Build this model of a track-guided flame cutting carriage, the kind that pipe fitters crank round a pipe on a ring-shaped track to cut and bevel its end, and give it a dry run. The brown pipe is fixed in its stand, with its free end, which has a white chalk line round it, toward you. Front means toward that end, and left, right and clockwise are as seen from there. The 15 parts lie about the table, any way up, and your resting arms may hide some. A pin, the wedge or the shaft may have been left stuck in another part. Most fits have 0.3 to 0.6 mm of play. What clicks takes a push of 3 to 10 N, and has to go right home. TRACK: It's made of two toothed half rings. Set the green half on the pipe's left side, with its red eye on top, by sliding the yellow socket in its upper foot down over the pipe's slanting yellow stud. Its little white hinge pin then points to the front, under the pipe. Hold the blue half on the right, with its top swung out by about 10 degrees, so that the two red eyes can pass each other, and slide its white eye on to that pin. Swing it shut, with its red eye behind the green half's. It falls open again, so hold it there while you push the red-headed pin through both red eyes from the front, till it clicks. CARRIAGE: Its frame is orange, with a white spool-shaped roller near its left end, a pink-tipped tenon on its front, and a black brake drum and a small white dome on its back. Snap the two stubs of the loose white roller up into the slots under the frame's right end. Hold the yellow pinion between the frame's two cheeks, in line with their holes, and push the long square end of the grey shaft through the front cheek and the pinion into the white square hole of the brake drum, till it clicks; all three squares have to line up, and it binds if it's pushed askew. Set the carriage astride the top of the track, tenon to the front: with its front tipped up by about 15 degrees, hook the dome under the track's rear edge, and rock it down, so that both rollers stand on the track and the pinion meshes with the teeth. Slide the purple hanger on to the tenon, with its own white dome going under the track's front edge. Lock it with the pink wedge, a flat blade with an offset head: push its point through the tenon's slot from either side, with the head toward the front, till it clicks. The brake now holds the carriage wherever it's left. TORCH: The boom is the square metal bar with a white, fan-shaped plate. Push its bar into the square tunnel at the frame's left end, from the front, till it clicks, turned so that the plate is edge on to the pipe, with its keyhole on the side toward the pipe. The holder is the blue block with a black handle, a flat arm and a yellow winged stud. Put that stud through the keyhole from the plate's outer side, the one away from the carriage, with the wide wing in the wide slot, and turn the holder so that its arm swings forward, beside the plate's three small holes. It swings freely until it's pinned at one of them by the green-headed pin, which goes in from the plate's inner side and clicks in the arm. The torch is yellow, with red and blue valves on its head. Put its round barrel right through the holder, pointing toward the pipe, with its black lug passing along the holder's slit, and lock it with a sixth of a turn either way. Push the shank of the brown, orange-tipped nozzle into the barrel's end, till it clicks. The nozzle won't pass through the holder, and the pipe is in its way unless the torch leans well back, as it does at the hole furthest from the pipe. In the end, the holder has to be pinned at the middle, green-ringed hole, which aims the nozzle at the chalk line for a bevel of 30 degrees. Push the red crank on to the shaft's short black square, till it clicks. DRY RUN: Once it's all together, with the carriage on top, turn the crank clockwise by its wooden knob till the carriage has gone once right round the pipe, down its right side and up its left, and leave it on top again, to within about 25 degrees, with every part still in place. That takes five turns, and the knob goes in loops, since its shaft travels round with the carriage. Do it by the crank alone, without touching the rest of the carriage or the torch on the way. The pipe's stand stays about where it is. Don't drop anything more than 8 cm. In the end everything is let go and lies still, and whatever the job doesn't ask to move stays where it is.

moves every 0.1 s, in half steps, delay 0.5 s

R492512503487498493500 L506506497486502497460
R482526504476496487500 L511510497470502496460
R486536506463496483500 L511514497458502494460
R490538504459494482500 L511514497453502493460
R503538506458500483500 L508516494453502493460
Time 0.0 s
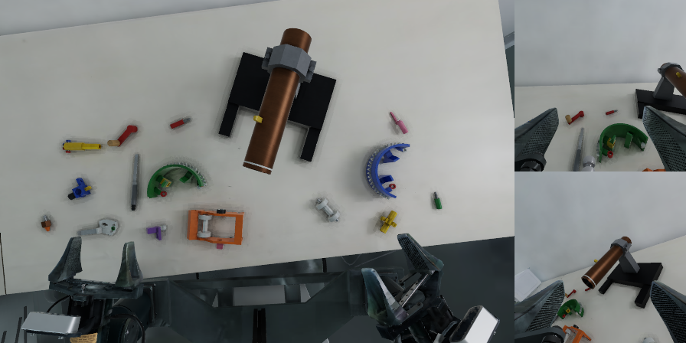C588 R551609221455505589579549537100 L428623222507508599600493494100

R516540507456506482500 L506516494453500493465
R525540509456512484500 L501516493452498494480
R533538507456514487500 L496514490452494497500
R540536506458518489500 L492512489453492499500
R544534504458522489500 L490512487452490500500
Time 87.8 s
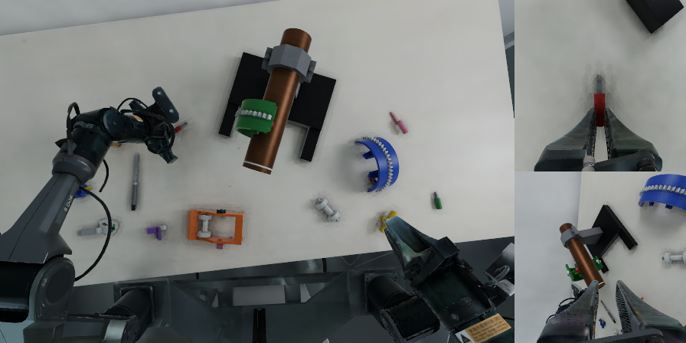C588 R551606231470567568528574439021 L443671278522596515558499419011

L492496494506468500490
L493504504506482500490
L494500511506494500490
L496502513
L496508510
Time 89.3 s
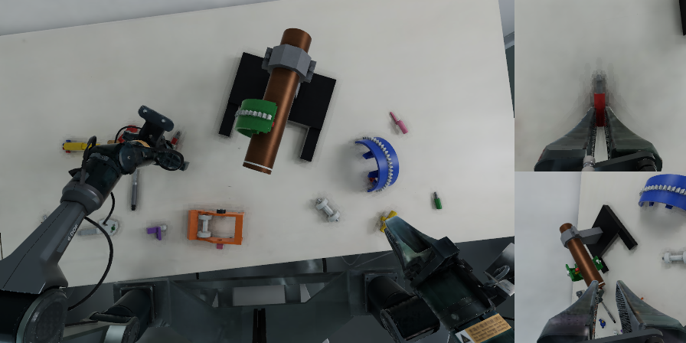C588 R551606231470567568528574439021 L441675270512596523588500452011

L497498508
L499498507
L499498507
L500498506
L499498504
L499498504
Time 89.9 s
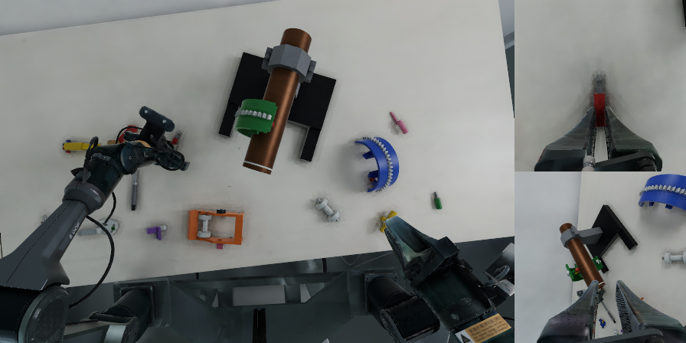C588 R551606231470567568528574439021 L441676270512596524588501452011

L500498506
L501498504
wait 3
R518502524507504490540 L500498500500500500518
R538506550514508480540 L500498500500500500518
R544508558516510476540 L500498500500500500512
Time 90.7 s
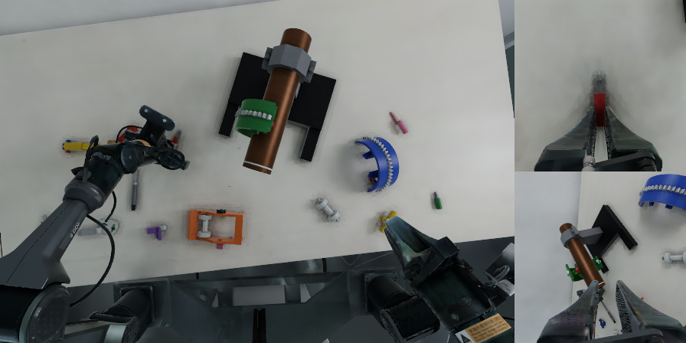C588 R551606231470567568528574439021 L441676271512596524588501452011

R551510565518510470526 L499490499
R556514565518510467513 L497480494
R551512557516508470500 L497478494
R554512557516504467500 L497472492
R556514559514504463500 L494470489
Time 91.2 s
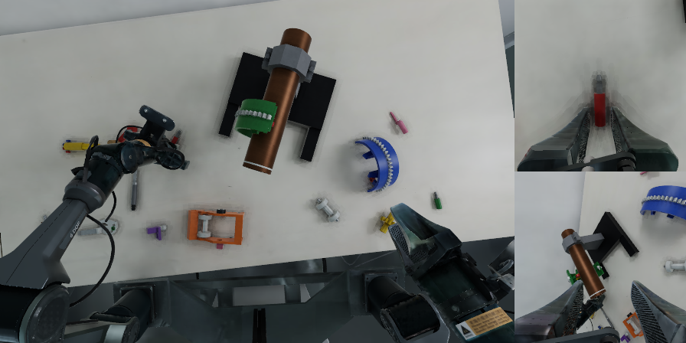C588 R554606235475566571531575441062 L441676271512596524588501452027

R548512548513502467500 L493474490
R551514548513498465500 L492472489
R557518554511496460500 L490468487
R542516540509496469500 L492474489
R542518540507494465500 L494484492
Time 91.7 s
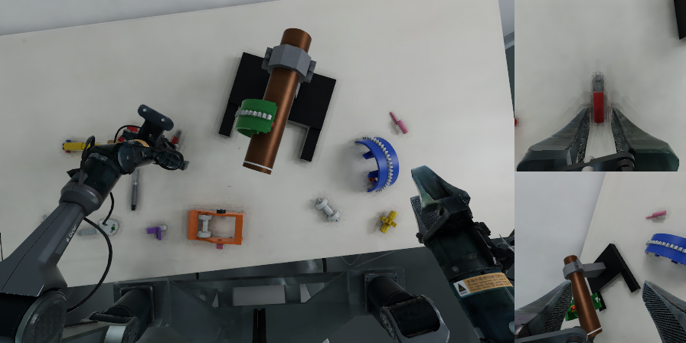C588 R564608248493561579542573447082 L442673271513596525588501452027

R547524544506490460500 L494492494
R551532548506484455500 L494494494
R547540547503480452500 L496494496
R540548540500474455500 L496494496
R534554534499470456500 L496496496
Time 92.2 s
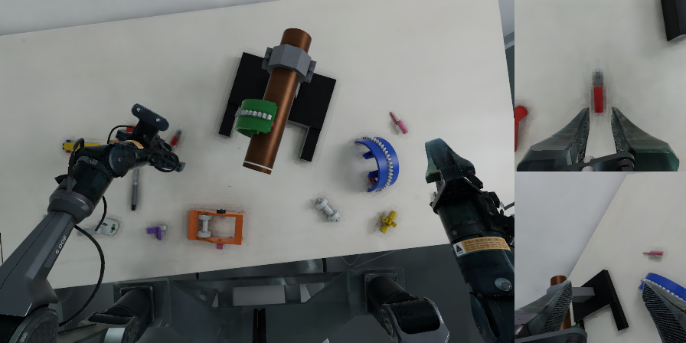C588 R574611258507556582559564451082 L441668270513596525587500452027

R525562525494466460500 L497498497
R518568518493464465500
R508576508487460470500
R500582500486456475500
R490588487483456486500
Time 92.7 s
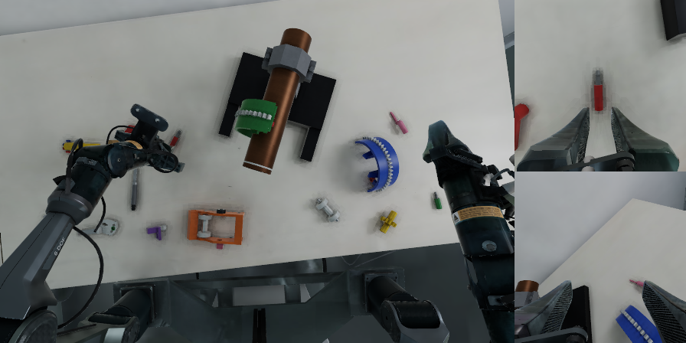C588 R584618268513552585581544460082 L441668269513596524588501452027

R484590476482454490500
R486562477489468494500
R480556472489468497500
R480554469490470501500
R480554466489472503500
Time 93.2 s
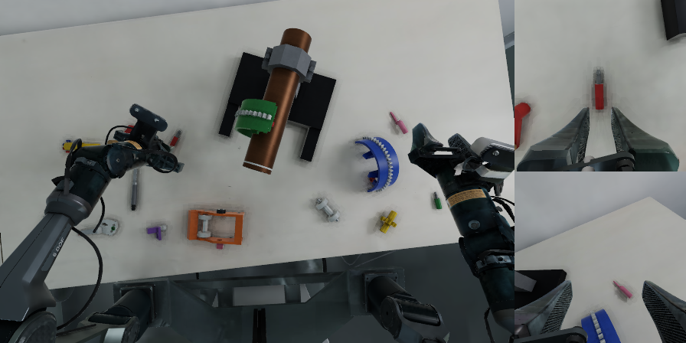C588 R588633271503556583596521482082 L441667269513596524588501452027

R477548466490474504500
R480536469492480506500
R482528473493484504500
R484524476494486503500
R490518482496490504500
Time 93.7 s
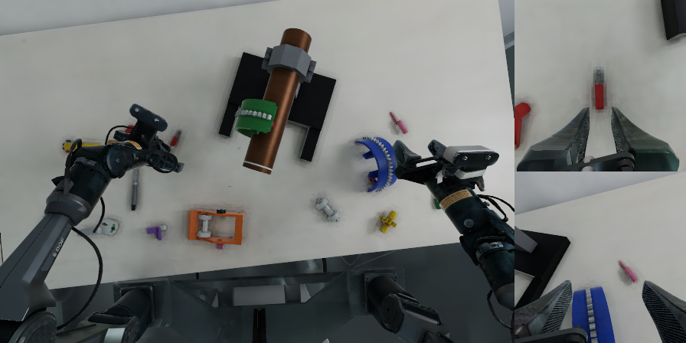C588 R585646267486563576598517504082 L441667269513596524588501452027

R492514483496492504500
R490514482497494506500
R490514482497494506500
R489514480497492506500
R490512482496492504500
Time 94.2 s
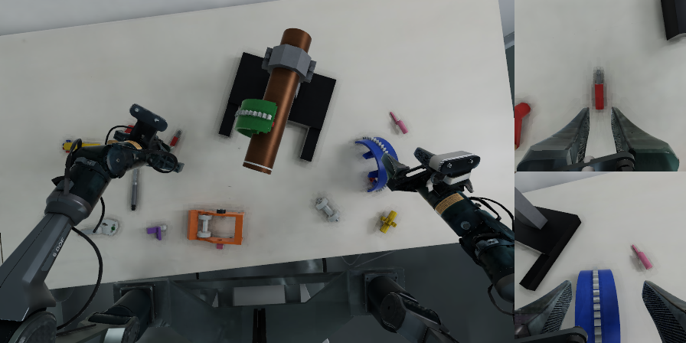C588 R581653263475567570597520516082 L441667269513596524588501452027

R492510486497496503500
R494506489
R496504490
R497504492
R496502493
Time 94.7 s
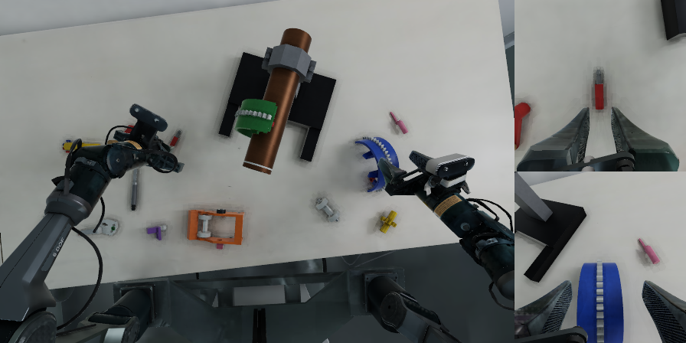C588 R580655261470568567595522520082 L441667269513596524588501452027

R497502494
R499500496
hold
hold
hold
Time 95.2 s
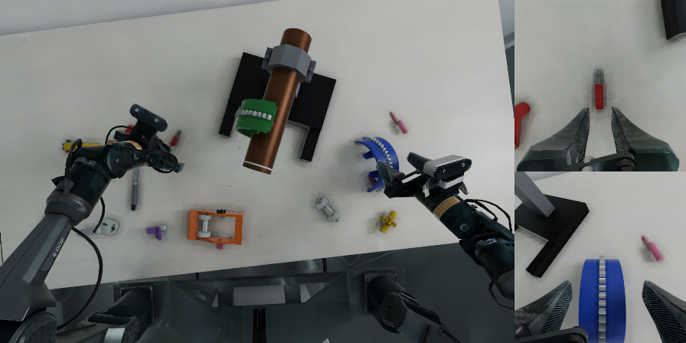C588 R579656260469568566595522522082 L441667269513596524588501452027

hold
R496504507
R492508511
R487512516500498500500
R486516517
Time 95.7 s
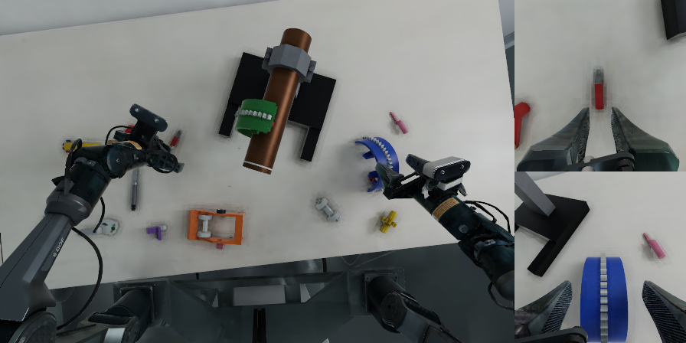C588 R579656259468568566595524521082 L441667269513596524588501452027

R487518518
R493518521
R499514518
R500512517
R499512518
R499512518
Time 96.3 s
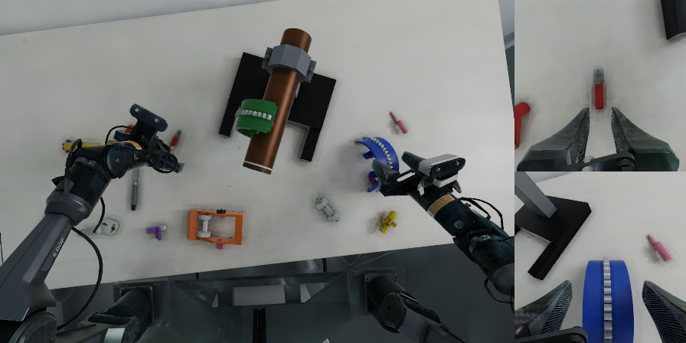C588 R577658261467567566594525521082 L441667269513596524588501452027

R500512517
R500510514
R500508514
R500506511501498496500
R501506510
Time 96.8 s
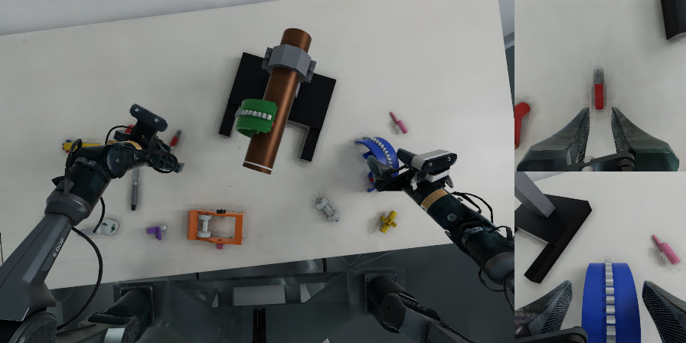C588 R575660263467567566594525521082 L441667269513596524588501452027

R500504508
R499502507
R500502506
R500502506499498499460
R500502506499500499460
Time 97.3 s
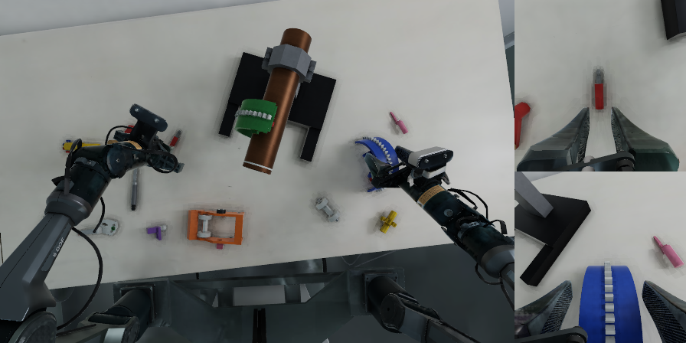C588 R575662265467567566595525521082 L441667269513596524588501452027

R500502503499500499460
R500502500499500499460
R501502499500500500460
R501502499500500500460
hold
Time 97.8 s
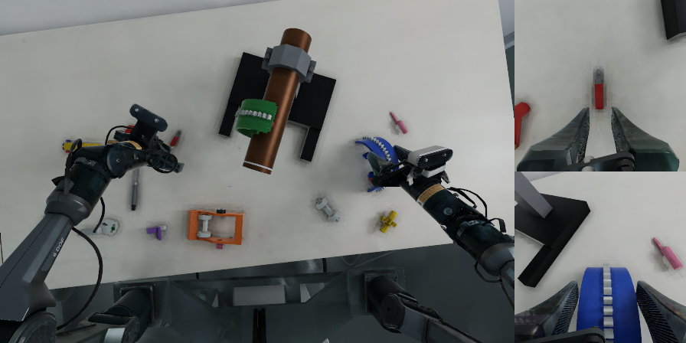C588 R575662266468567567595524522067 L441667269513596524588501452027

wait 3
L470498504511490508511
L442496507523482514511
L425492515534476517505
L421486523542478517500
L436480524548484509500
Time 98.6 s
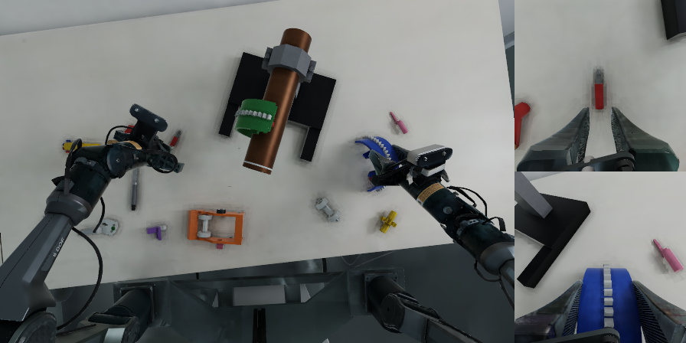C588 R575662266468567567595523522056 L441667269513596524588501452027

L449474523549490501500
L482476513548500489500
L504480507542506483500
L516486504530510482500
L537492494518518473500
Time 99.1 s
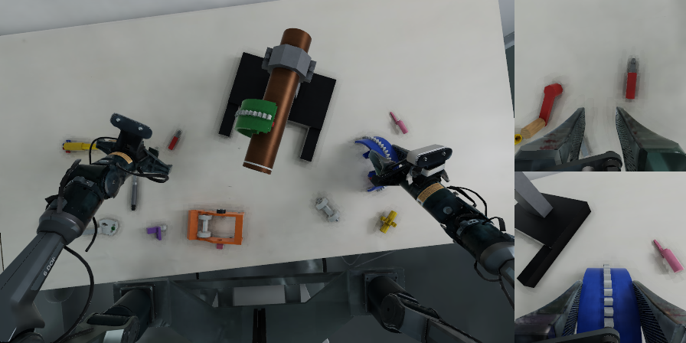C588 R575662266468567567595523523056 L429667269499591541592517464038

L550498485514520472500
L550500485510518473500
L545504489507516479500
L538506496504514482500
L533512499503512486500
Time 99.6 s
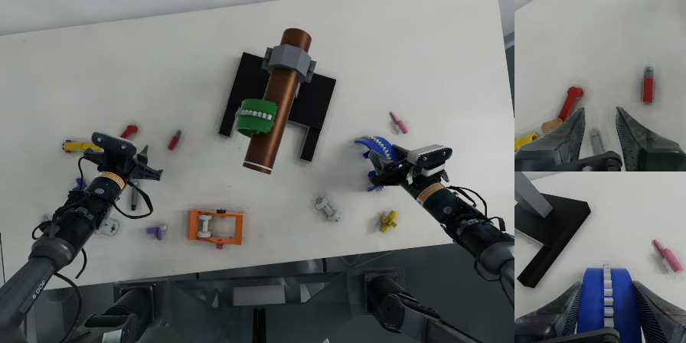C588 R575662266468567567595523523056 L425665270504577563593520469038

L528516497500510489500
L524514496500508492500
L521512496500508492500
L523512497500508492500
L523512497500508492500
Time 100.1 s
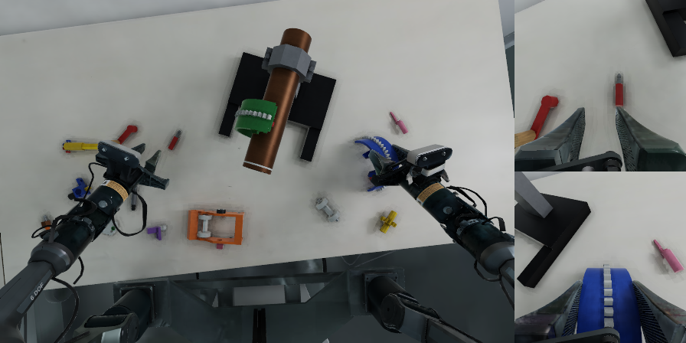C588 R575662266468567567595523523056 L433665268522572566591509459038

L520512497500508492500
L513508499500504494500
L508506500
L506504500
L506504500
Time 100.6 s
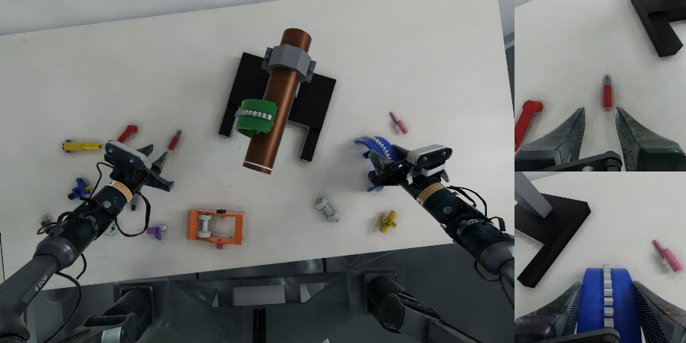C588 R575662266468567567595523523056 L437667267529571565589505455038

L506504500
L504504499
L503502500
hold
hold
hold
